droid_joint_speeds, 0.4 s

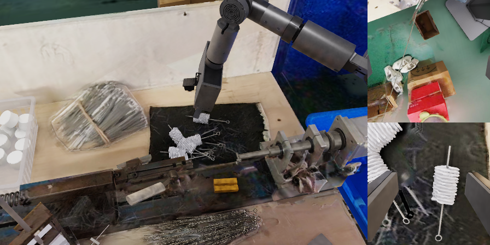R joints 156 -94 -122 -40 33 91 -25, 608 -110 84, 14 16 -98, 75 -66 0, 47. L joints -157 -45 121 -118 -101 133 -29, 350 482 447, -8 -5 -100, -66 -74 9, 80. Camera 120 273 767, 52 -36 -77, -57 -82 0

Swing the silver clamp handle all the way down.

[-0.01, -0.28, -0.14, -0.89, 0.34, 0.21, -0.26, 0.40, 0.00, 0.00, 0.00, 0.00, 0.00, 0.00, 0.00, 0.00]
